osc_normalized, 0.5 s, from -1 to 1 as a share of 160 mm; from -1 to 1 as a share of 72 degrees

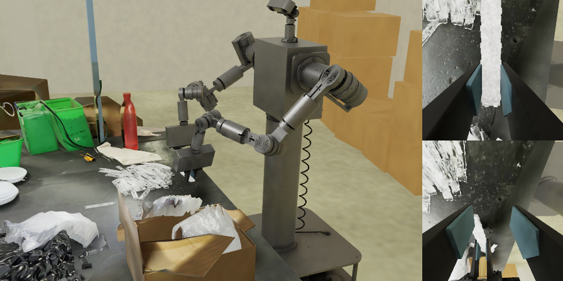R 414 -89 119, -1 17 -99, -100 1 1, 45. L 436 24 88, 5 -39 -92, -99 -13 0, 18. Camera 949 1674 876, -32 -88 -34, -94 34 0

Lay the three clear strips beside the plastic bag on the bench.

[0.005, -0.222, 0.112, -0.001, 0.000, -0.001, -0.09, 0.547, 0.459, -0.129, 0.033, 0.018, 0.403, 1.00]
